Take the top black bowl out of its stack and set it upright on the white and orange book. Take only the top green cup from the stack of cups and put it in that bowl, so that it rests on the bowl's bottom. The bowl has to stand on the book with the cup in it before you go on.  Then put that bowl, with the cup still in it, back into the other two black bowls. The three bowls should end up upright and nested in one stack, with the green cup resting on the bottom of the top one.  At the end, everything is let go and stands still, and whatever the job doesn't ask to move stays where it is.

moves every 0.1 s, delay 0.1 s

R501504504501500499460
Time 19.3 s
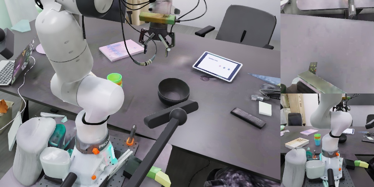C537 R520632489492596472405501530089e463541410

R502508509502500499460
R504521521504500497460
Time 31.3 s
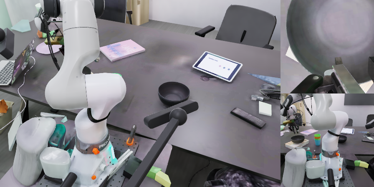C537 R413686567520597491412522542035e447569475

R584481434503499504500
R583480435503499504500
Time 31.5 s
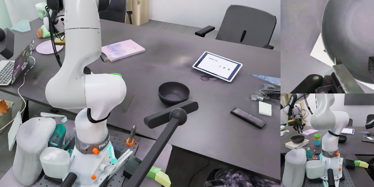C537 R426684561518598491412520542035e452561469

R583480436503499504500
R576481441503499503500
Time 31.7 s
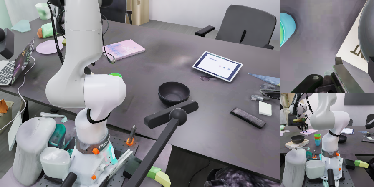C537 R439682555516598492411518542035e457555461

R569483445503499503500
R550486455503499503500
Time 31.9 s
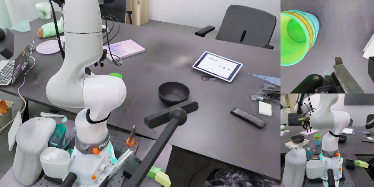C537 R451679549515599493411516543035e460550454

R533490464503499502500
R515493474
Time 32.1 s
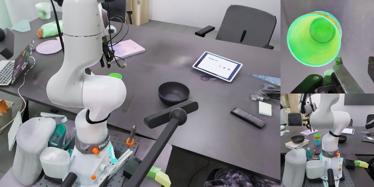C537 R460677544514599494411515543035e462547448

R504496482
R499497486
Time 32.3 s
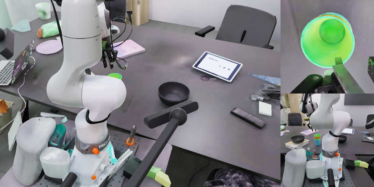C537 R462677541513599495411514543035e462546446

R499498489
R499498490
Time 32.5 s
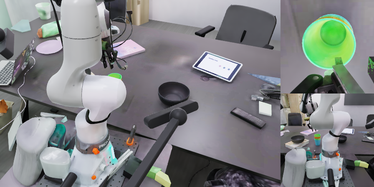C537 R462677541513599495411514543035e462546445

R499498490
R499497491
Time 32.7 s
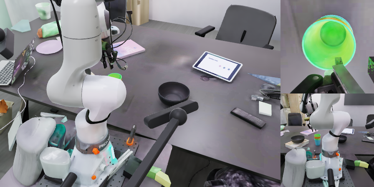C537 R462677540513599495411514542035e462546444

R500497494
R500498496
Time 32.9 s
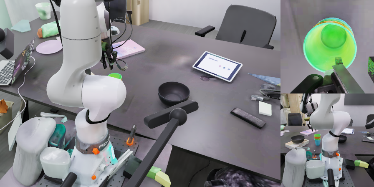C537 R462676539513599496410513542035e462545443

hold
hold
